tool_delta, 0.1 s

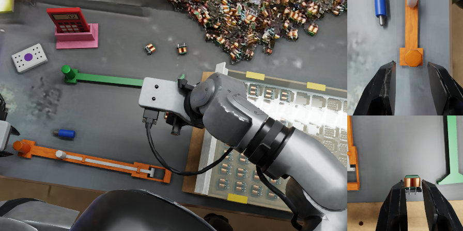R -4 648 155, -41 91 7, 20 1 98, 18. L -303 672 106, 46 88 -8, -18 0 -98, 33. Camera 724, 0 97 23, 100 0 0

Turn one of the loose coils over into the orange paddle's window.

R500500500500500500486 L500503518499500501499
